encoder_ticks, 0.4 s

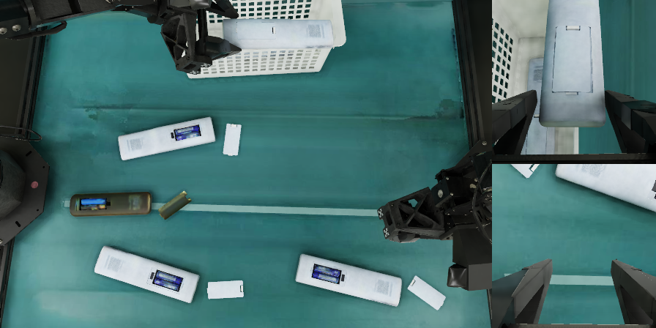R joints 11 -26 56 16 48 -96, -83 -254 91, -25 17 -95, -9 98 20, 40. L joints 35 1 24 -51 25 72, 223 30 188, 14 -77 -62, -99 -10 -10, 49. Camera -164 3 809, 26 0 -96, 1 -100 0
2177,1750,2689,2234,2597,954,40,2448,2063,2318,1463,2328,2868,49

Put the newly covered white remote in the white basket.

2289,1818,2671,2253,2625,826,40,2587,2124,2261,1351,2482,3013,33
